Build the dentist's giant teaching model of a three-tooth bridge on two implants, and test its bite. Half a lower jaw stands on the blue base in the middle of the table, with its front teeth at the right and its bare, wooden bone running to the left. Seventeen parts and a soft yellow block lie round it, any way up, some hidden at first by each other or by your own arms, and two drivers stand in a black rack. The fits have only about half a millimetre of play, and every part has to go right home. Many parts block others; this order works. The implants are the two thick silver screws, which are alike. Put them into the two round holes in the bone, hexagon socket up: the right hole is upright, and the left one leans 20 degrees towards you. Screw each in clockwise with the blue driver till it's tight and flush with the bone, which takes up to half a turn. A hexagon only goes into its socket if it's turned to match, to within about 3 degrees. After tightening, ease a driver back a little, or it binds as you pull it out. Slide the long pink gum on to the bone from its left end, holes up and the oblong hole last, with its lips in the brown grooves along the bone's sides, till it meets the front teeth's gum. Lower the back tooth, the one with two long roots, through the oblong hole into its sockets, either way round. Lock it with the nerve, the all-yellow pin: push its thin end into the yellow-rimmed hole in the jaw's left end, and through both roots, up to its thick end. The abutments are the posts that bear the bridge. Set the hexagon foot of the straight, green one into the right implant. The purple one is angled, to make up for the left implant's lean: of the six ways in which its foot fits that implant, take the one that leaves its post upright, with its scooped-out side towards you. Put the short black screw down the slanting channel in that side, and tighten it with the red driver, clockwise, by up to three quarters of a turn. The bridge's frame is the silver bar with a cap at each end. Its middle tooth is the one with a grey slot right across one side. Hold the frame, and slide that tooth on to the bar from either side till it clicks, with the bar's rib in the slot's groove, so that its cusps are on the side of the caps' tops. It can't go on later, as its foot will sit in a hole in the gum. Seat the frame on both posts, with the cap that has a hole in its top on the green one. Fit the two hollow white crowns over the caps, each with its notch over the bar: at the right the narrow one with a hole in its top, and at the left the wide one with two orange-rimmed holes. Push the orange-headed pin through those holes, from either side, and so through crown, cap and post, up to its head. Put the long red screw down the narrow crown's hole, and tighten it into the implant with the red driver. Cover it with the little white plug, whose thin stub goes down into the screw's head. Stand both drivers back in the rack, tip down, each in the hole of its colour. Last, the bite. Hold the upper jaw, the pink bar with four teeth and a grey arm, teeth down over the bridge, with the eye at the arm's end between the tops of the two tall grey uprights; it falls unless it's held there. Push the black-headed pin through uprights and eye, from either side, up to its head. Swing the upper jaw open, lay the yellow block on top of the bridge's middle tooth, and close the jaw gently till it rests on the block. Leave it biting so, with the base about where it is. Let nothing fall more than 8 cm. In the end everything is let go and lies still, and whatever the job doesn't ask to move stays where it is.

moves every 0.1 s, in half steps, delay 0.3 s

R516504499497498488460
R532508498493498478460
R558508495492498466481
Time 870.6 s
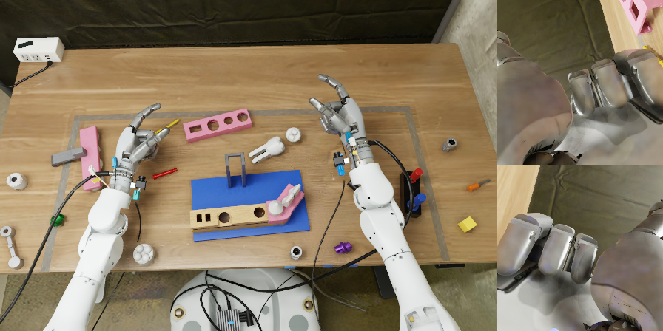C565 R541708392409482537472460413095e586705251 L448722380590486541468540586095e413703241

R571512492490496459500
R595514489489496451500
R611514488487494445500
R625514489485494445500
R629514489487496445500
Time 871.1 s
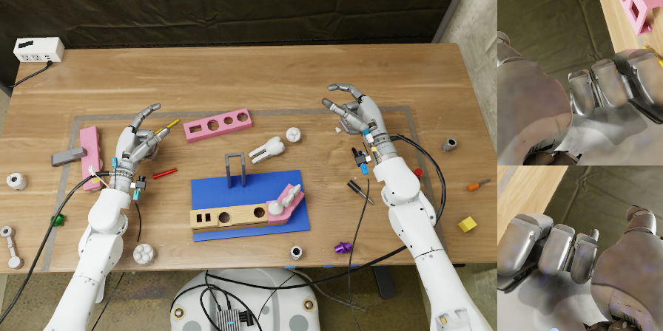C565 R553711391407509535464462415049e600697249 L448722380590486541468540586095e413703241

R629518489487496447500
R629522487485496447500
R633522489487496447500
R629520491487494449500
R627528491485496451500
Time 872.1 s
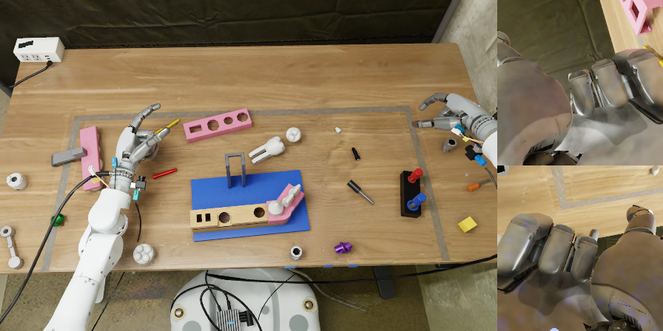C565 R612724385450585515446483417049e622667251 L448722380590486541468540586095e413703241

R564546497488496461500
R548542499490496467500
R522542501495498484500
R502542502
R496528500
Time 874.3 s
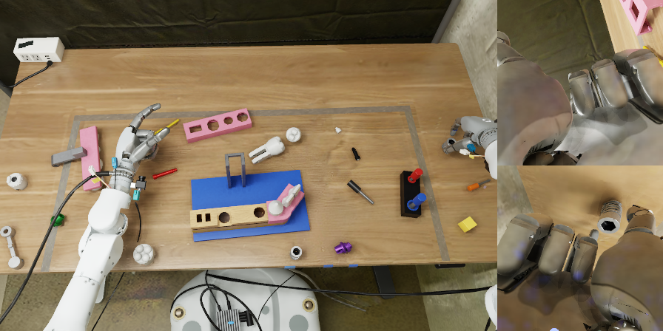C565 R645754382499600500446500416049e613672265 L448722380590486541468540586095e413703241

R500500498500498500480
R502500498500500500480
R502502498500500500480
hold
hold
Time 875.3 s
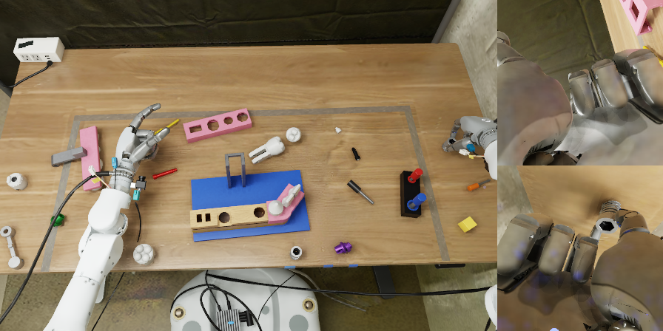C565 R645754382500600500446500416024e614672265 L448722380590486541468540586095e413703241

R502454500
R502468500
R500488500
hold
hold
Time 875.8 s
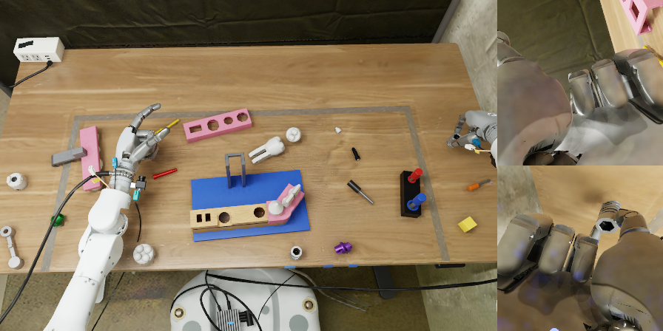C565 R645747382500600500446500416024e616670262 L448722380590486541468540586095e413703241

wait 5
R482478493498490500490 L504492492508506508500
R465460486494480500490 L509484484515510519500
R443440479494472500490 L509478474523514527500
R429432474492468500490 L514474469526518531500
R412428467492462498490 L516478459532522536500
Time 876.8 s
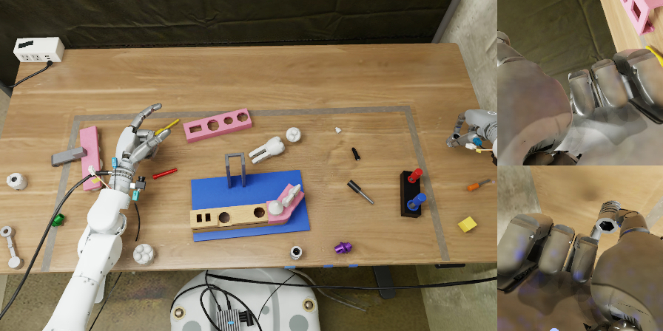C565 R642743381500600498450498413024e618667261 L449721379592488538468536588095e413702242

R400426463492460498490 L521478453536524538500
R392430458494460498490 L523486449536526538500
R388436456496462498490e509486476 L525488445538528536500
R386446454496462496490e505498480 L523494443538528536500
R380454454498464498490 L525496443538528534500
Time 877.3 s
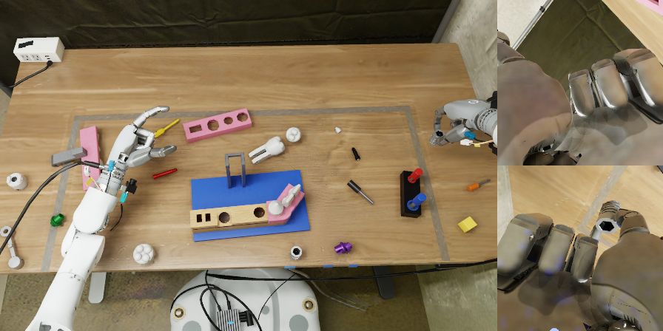C565 R623728374501600492476492403024e623659255 L453716369597507521478505598095e409700245

R376460451498464498490 L527500441540530534500
R378460451500464496490e498512496 L529504441540530532500
R376468453500464498490e492530502 L529504443538530530500
R368474453502466500490 L529504441536532530500
R368482453504466500490 L528514431536538532500
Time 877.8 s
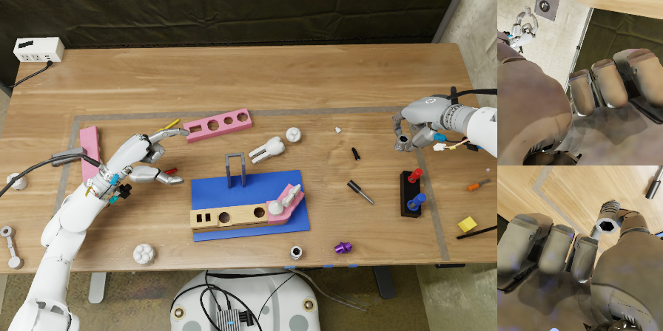C565 R591713361507599490512489401024e625655251 L463716350592539500515465592095e409693257

R368482453506466500490e481550517 L535532414538546540500e448426533
R368494451506466500490e475560523 L537538404540552542500e459442518
R362498453508466502490 L535530412540550538500
R366512453506476500490 L538528428532544534500
R368522451504484500490 L540534432528542534500
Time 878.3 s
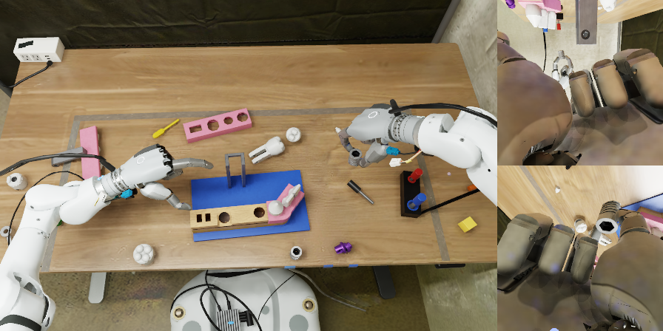C565 R559708349511599495540490409024e622663253 L471722334576565491551449569095e402682264

R369538449502490502490 L538544432528542536500e485470511
R371548449 L538548432526542535500e489468517
R383564450e459552516 L530556433522542539500
R392572452e457548514 L529556439518540539500
R422574466 L529550453514534533500
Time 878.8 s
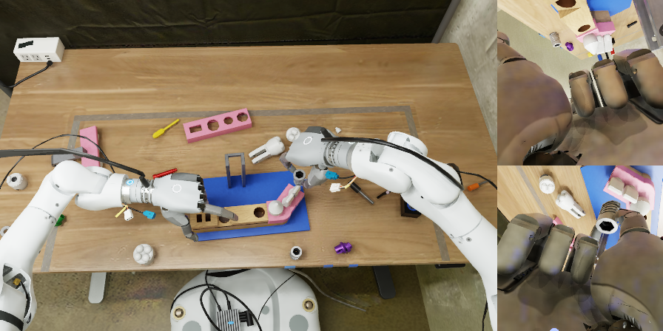C565 R527714338512599500553494415024e614676258 L480734315546588489587459529095e397675266

R439570473 L526544461512530529500e522482537
R471560486 L518536471509522523500e518474537
R488552491 L509528478507518520500
R498530498 L503516490503510512500
R498514496 L506502496
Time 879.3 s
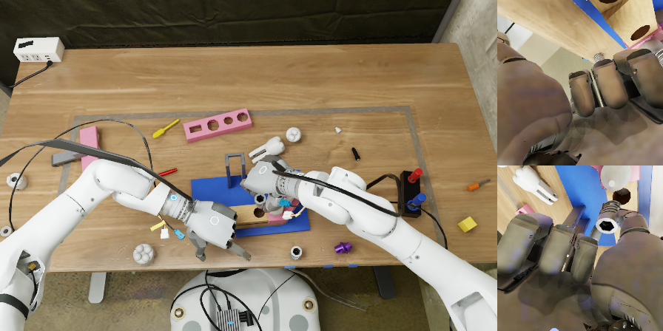C565 R508729330511599501554495416024e606687260 L485747304515598492599484499095e400672271

hold
hold
hold
hold
hold
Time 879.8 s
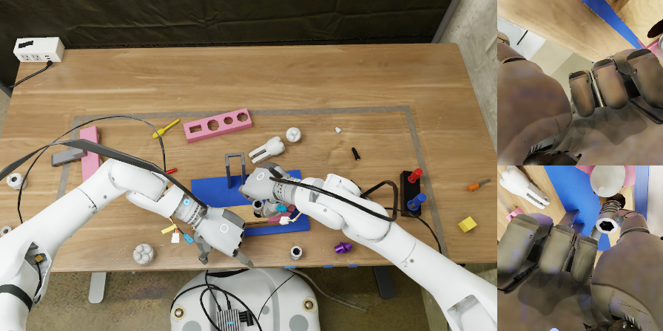C565 R507736329511599500554494416024e605689258 L487750301506600494599493491095e403670275

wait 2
R502504496
R506506492502500504490
R506506494
R506510496
R502512498
R504508500
R504504500
hold
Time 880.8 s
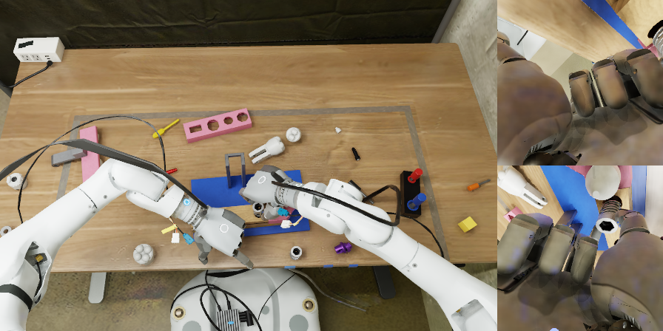C565 R507737328509600501554496416024e607689256 L487750301506600494599493491095e403670275

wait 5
R500504500
R498510500
R500512498
R500512496
R500508496
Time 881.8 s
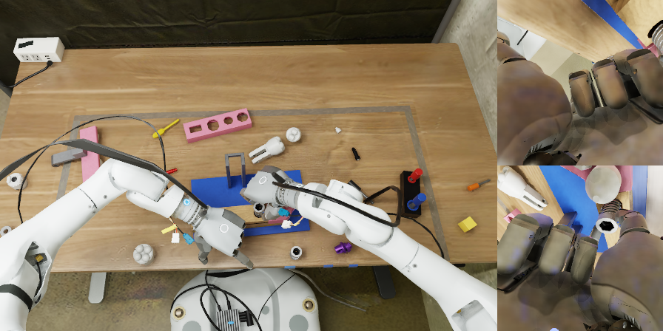C565 R508738328509600501554496416024e607689256 L487750301506600494599493491095e403670275

R502508496
R502506496
R500504496
R500504496
R500504496
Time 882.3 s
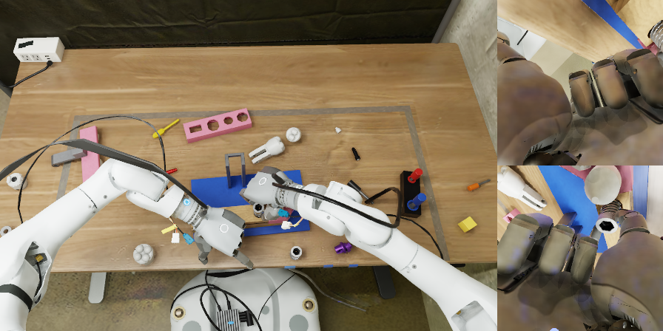C565 R507739328509600502554497416024e607689255 L487750301506600494599493491095e403670275

R498504496
R498504498
R498504498
R498502498
R498502498500500504490
R500502498502500506490
R500502498502500508490
R500500498500500508490
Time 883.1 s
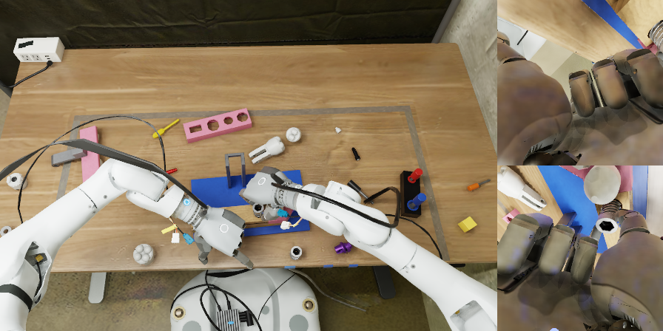C565 R507739328509600501554496416024e607689255 L487750301506600494599493491095e403670275

R502500498500500506490
R500500498502500506490
R500502498502500508490
R500502498500500508490
R500500500
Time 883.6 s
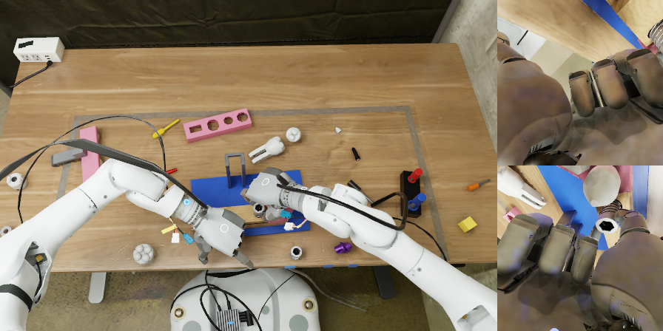C565 R507739328503600503554500416024e609688253 L487750301506600494599493491095e403670275

hold
R500498500
hold
R500500500
R500502500
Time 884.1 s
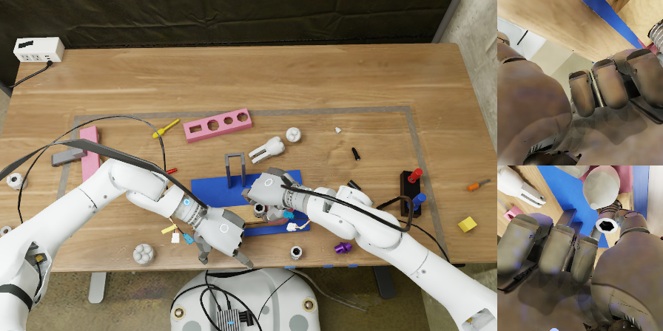C565 R508739328500600503554502416024e610687251 L487750301506600494599493491095e403670275

R500506500
R500508500
R500508500
R500508500
R500508500
R500508500
R500506500
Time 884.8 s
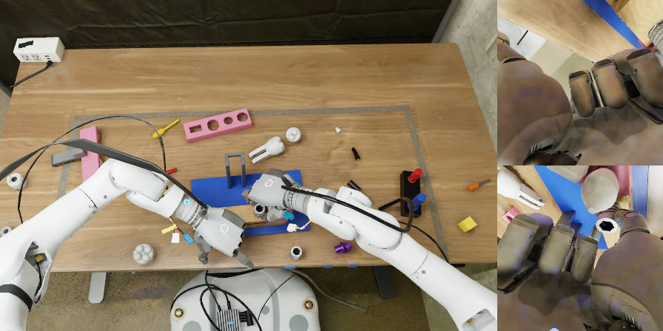C565 R508741328499600502554502416024e610688251 L487750301506600494599493491095e403670275

R500506500
R500508500
R500508500
R500500500
R500500500
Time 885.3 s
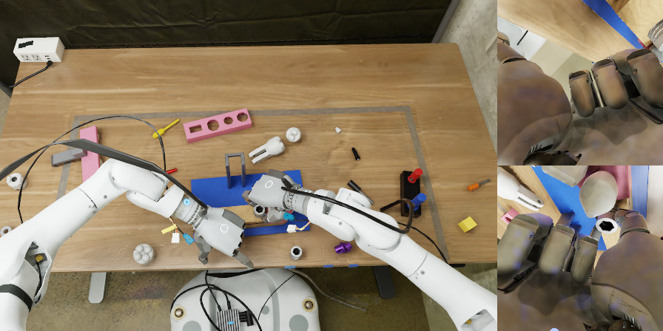C565 R508742328499600503554502416024e610688251 L487750301506600494599493491095e403670275

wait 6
R500500500500500500519
R500500500500500500519
R500500500500500500516
hold
hold
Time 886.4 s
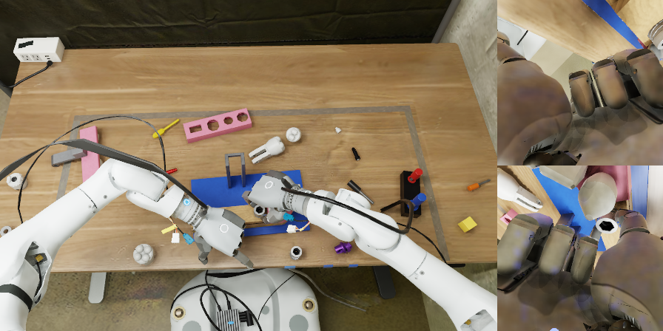C565 R508743328499600503554502416029e610688251 L487750301506600494599493491095e403670275

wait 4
R500496500
R500490500
R500482500
R500478502
R502468502
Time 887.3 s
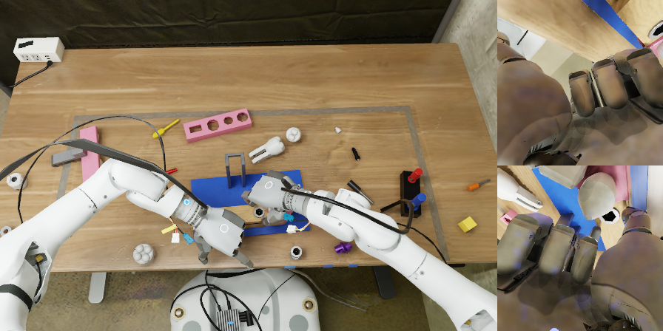C565 R508743328499600502555502416037e610688251 L487750301506600494599493491095e403670275

R502460502
R512448497496500506500
R525440489491498514500
R551434483489498517500
R570434474485498521500
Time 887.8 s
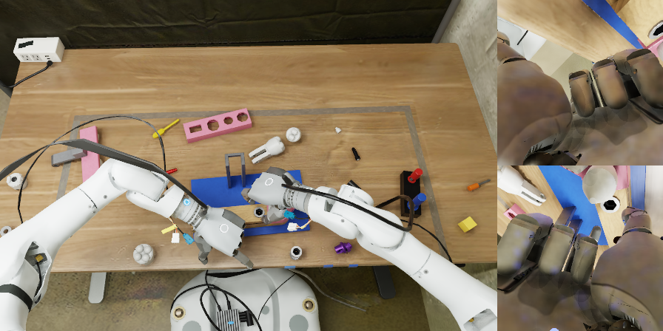C565 R508736327498600501555502416037e612685251 L487750301506600494599493491095e403670275

R596460459479496527510
R617492448474496531510
R609554448473498525500e511502439
R585600448473500521500e480572455
R544604458479502521500
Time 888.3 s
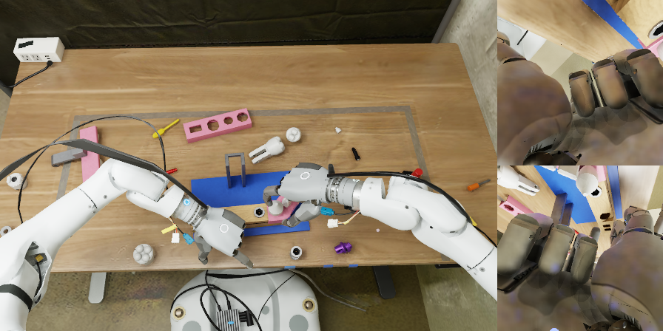C565 R521719319475596487559504419043e622671244 L487750301506600494599493491095e403670275

R523592475485502517500
R501568486493500510500
R488550493
R486518499
R494506500
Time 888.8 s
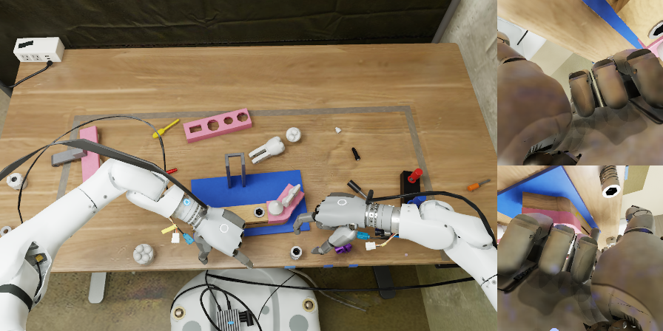C565 R536738308461587471561500420046e620678236 L487750301506600494599493491095e403670275

hold
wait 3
R494516498
R488532495
R484540491
R484538491
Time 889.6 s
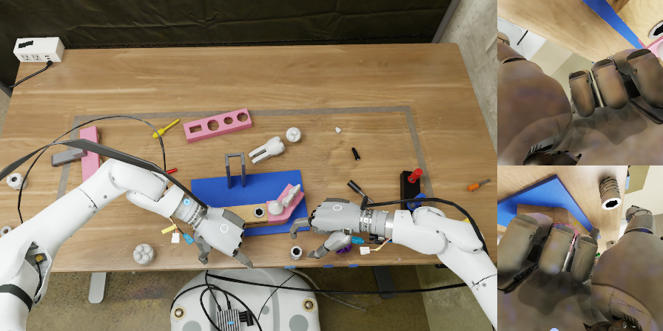C565 R535744307460587470560501420046e618682236 L487750301506600494599493491095e403670275

R488528493
R490522493
R494510498
R496504498
R500500500498502500460
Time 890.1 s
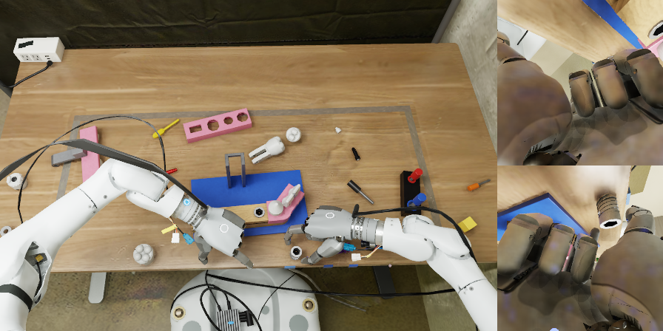C565 R532753305460587471560501420046e614687235 L487750301506600494599493491095e403670275

R500500500498502500460
R500500498500500500479
R500500498500500500479
R500500500500500500479
hold
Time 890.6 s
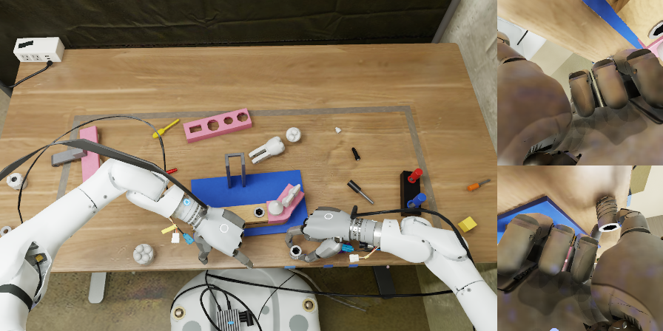C565 R531754305459586470560500420025e614688235 L487750301506600494599493491095e403670275

hold
R500496500
R500492500
R500480500
R502474500
R502462498
R502456498
R502472498
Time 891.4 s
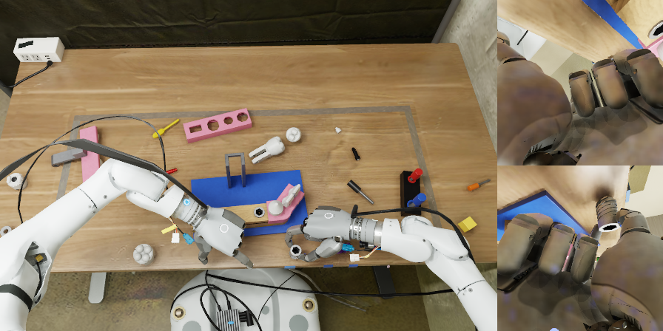C565 R531753305459586470560501420025e614687235 L487750301506600494599493491095e403670275

R502492498
hold
hold
hold
R500500498 L498484502495496490500
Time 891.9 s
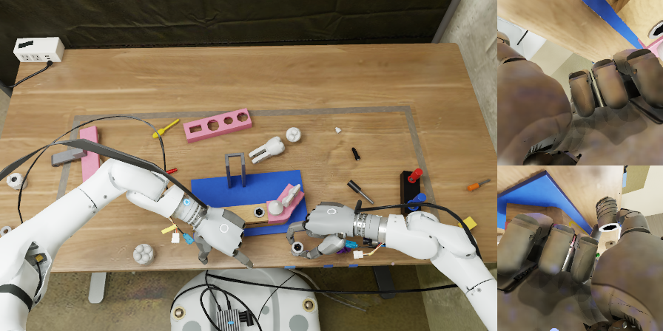C565 R531746305459586471560501420025e617683234 L487750301506600494599493491095e402670275

L498468504489492479500
L491454512484486471500
L489448513480482465500e476482491
L487442517476476463500e478484491
L479442519472474462500
R500500500 L483442519468472460500
L485446517466472462500
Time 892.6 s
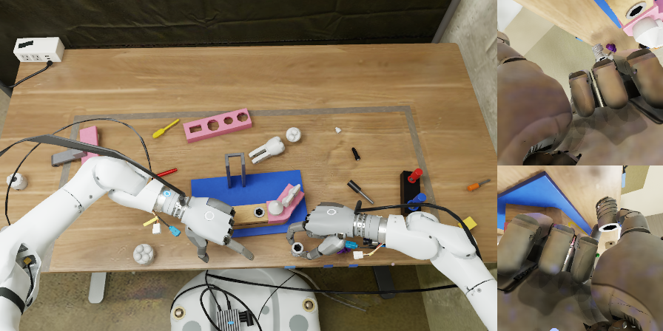C565 R531746305459586470560501420025e617683234 L487738302532593483595468503095e400669273

R476488505506504500490 L485450519464470464500
R449476513512510501490 L485454519464470466500
R421458512518512503490 L485460517462470468500
R407450511518514503490 L487460517460470466500
R389440516520514503490 L485470515458472470500
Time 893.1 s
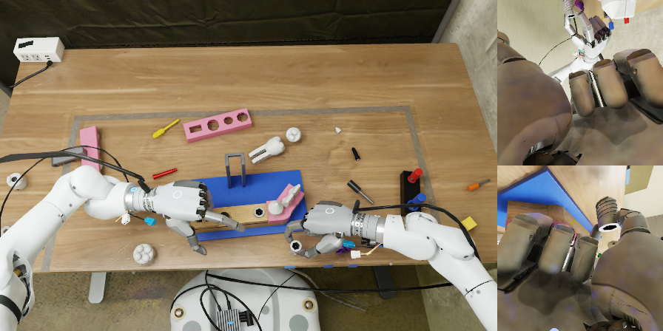C565 R529744307459588474557502418025e617684232 L484722308568568471573443538095e398672269

R377436521522516503490 L485478513455474472500e496536456
R372450525522514505490 L485488509455476474500e491532451
R374466531522514505490 L487488509453474471500
R400498535518512503490 L490494505451476475500
R422522530516510505490 L494500498451482475500
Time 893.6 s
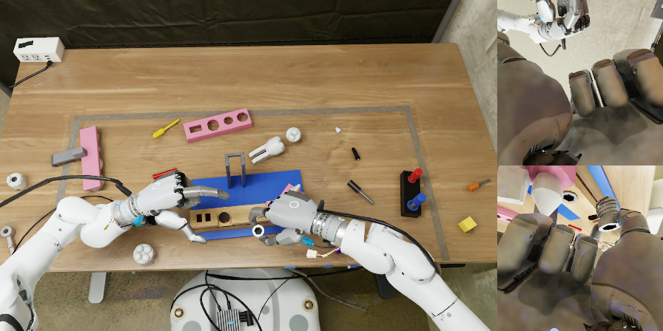C565 R504733313457590496544517412025e611692226 L481709315591532474540446574095e397680261

R461538526508506502490 L496502498451482475500
R481542513 L498502502451482475500
R495522512 L496506500449484473500e478498457
R498508504 L498508502449484473500e482500457
R496498502 L498516500449484473500
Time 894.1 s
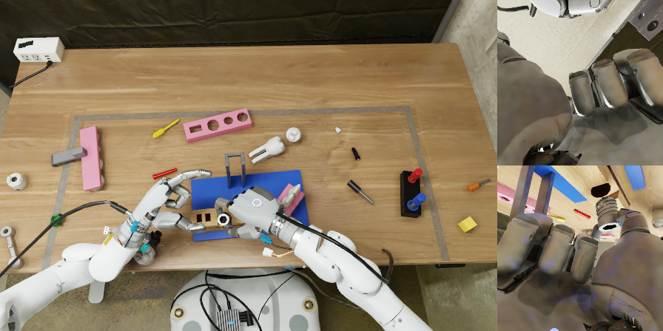C565 R486737321456589511536529411025e598704228 L478704321600499491509477597095e392680252

L498516502451486471500
L500524500453488471500
L502528500453488471500
L504530500459490476500
L504526496467494478500
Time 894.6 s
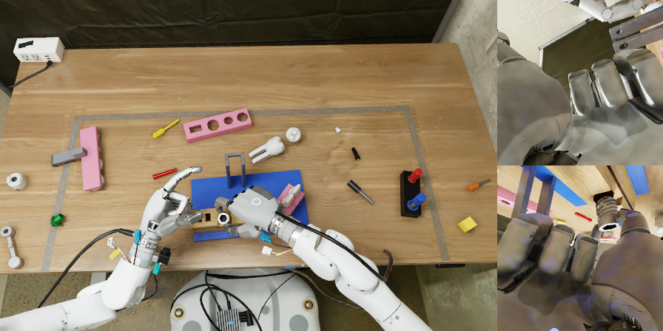C565 R486739322456589511536529411025e597704229 L475707325596474513492521597095e388679244

L502522498475496483500
L504518496481496485500e503510486
L504510496490498491500e501508486
L504502494
hold
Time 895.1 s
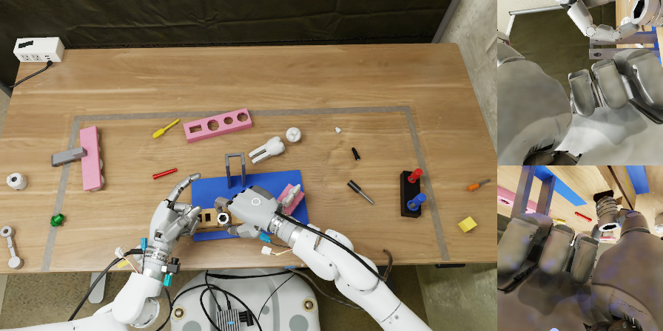C565 R486739322456589511536529411025e597704229 L475713327588463531491551586095e388680242

hold
hold
R502506502
R502510506
R502510504502500500490
hold
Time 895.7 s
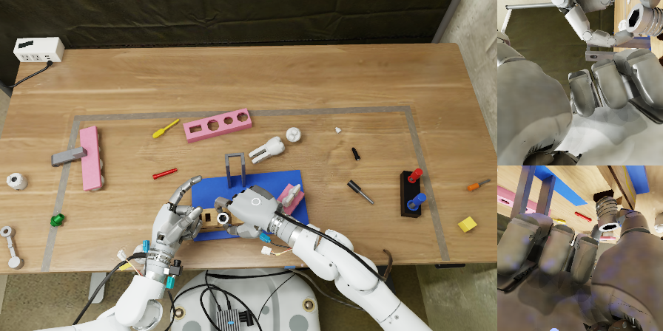C565 R486739322456589511536529411025e597704229 L475714326586461532492553584095e388681240

hold
hold
hold
hold
hold
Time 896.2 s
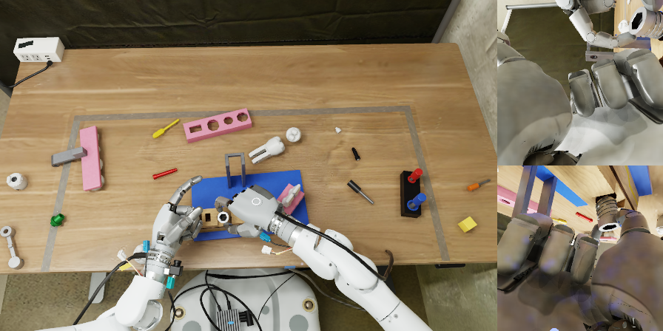C565 R486740323456589513536530412025e597705229 L475714326586461532492554584095e388681240

R500504502498500498490
R500512504
R502512504
R502508504
R502506502
R502506502
R502506502
R502506502
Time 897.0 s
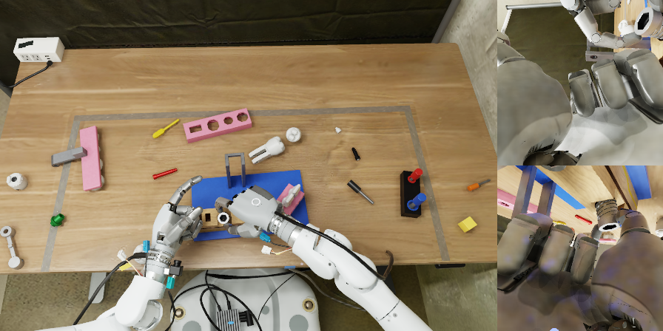C565 R486741323456589512536530412025e596705229 L475714326586461532492554584095e388681240

R500504502
R500504502
R500504502
R500504502
R500504502
R500506504
R500508504
R500508504504500502490
R502506502504500504490
R504504500502498506490
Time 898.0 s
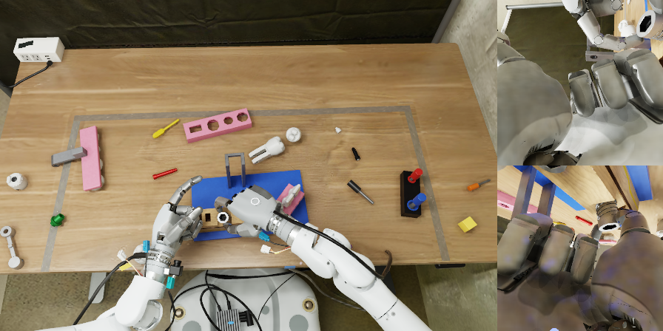C565 R486742324457589512536529411025e596705230 L475714326586461532492553584095e388681240

R504502498504498506490
R504504500504498506490
R502508500
R502510502502498504490
R502510502
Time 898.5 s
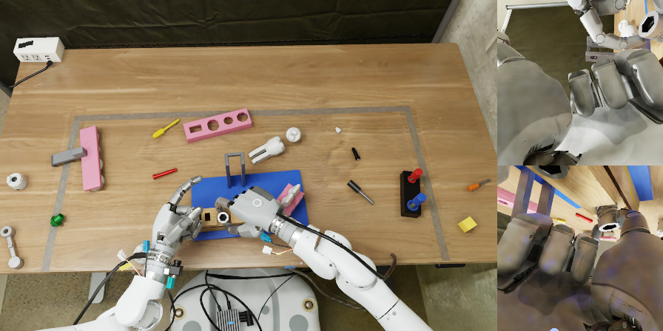C565 R486743324453587514536533413025e596705230 L475714326586461532492553584095e388681240

R502510502
R500510502
R500508502
R502506502
R502504500
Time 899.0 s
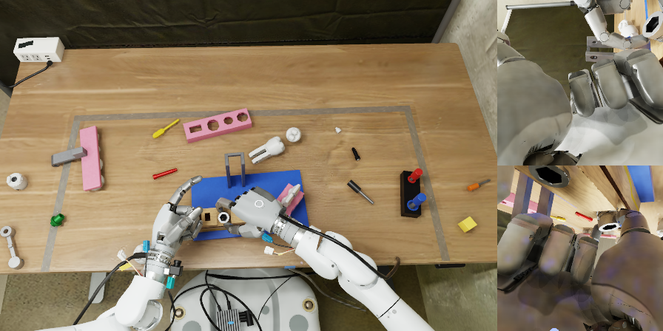C565 R486745324450585515536536414025e596705230 L475714326586461532492553584095e388681240

R502506502
R502510502
R502512502
R502508502
R502508502
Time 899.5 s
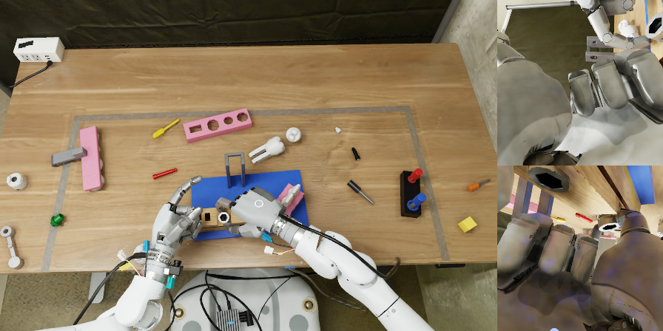C565 R486746325450585515536536414025e596705231 L475714326586461532492553584095e388681240

R502506500
R502506500
R504504500
R504502498
R502502498
R500500500
hold
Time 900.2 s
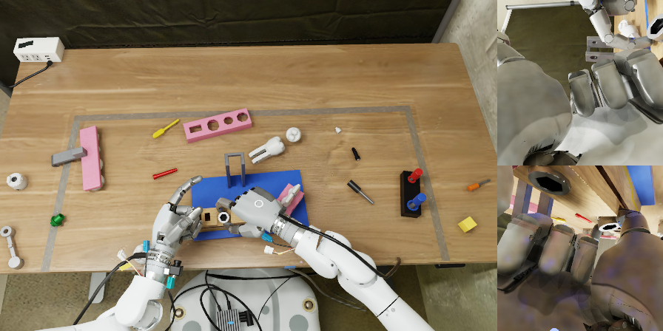C565 R486746325449585515536537414025e596705231 L475714326586461532492553584095e388681240

hold
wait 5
R500500500500500500518
R500500500500500500518
R500500500500500500514
hold
